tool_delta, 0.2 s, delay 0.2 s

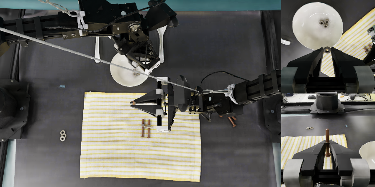R -19 695 165, -99 12 2, 2 1 100, 4. L -25 661 285, -1 100 -1, 69 0 -73, 12. Camera 797, -1 96 27, 100 1 0

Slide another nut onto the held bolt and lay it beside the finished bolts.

R500500500500500500496 L468538460497505538488
